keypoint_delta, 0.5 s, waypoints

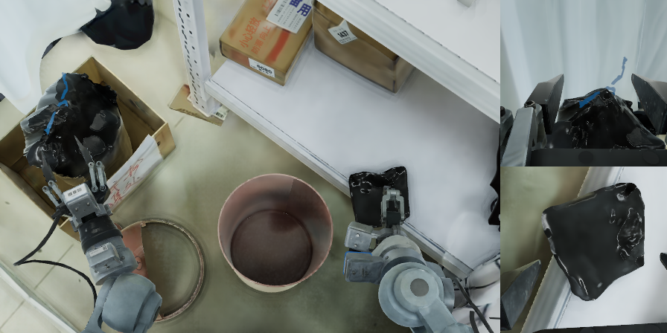R 252 1217 274, 5 78 62, 6 -62 78, 101. L -328 1070 352, -45 -1 89, 89 0 45, 60. Camera 1455, 0 96 29, 100 0 0

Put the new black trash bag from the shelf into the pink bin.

R502530522500486518497513483 L500500500504500502496500498
